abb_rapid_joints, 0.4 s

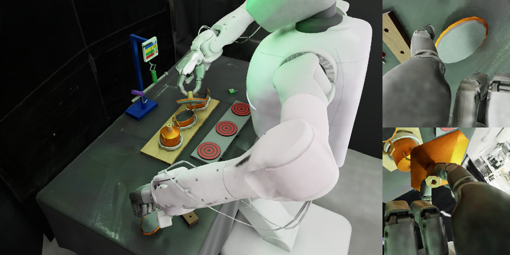R joints 97 -39 -23 97 -74 -1 8, 401 33 180, -27 47 -84, -82 -57 -6, 17, tips -42 -83 196, -40 -108 195, -24 -79 95, -4 -82 90, 15 -87 80. L joints 58 -102 -1 103 -122 -4 1, 304 512 69, 1 26 -97, 100 -3 0, 92, tips -60 47 196, -60 156 196, -25 78 98, -4 80 93, 15 85 83. Camera -16 879 870, 32 -66 -68, -90 -43 -2
T_ROB_R: MoveAbsJ [97.2,-38.5,-22.9,96.8,-74.5,-1.3,8.0], vmax, fine, tool0;
T_ROB_R: g_MoveTo 17.1;
T_ROB_R: Set_thumb [-41.9,-82.7,196.2];
T_ROB_R: Set_index [-40.2,-108.1,195.3];
T_ROB_R: Set_middle [-23.8,-79.3,95.3];
T_ROB_R: Set_ring [-4.0,-81.5,90.3];
T_ROB_R: Set_little [15.0,-87.0,80.5];
T_ROB_L: MoveAbsJ [57.7,-102.1,-1.0,102.9,-122.3,-3.7,1.0], vmax, fine, tool0;
T_ROB_L: g_MoveTo 91.6;
T_ROB_L: Set_thumb [-60.0,47.2,196.5];
T_ROB_L: Set_index [-59.9,156.1,195.7];
T_ROB_L: Set_middle [-25.3,78.3,97.7];
T_ROB_L: Set_ring [-4.0,79.8,93.2];
T_ROB_L: Set_little [14.8,84.7,82.9];

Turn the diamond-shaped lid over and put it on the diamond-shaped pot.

T_ROB_R: MoveAbsJ [103.3,-39.6,-30.6,97.7,-97.1,-3.1,12.7], vmax, fine, tool0;
T_ROB_R: g_MoveTo 0.0;
T_ROB_R: Set_index [-40.1,-107.9,195.2];
T_ROB_R: Set_ring [-4.0,-81.5,90.4];
T_ROB_L: g_MoveTo 93.8;
T_ROB_L: Set_thumb [-60.0,47.4,196.5];
T_ROB_L: Set_index [-59.8,155.8,195.8];
T_ROB_L: Set_middle [-25.2,78.2,97.8];
T_ROB_L: Set_ring [-4.1,80.0,93.1];
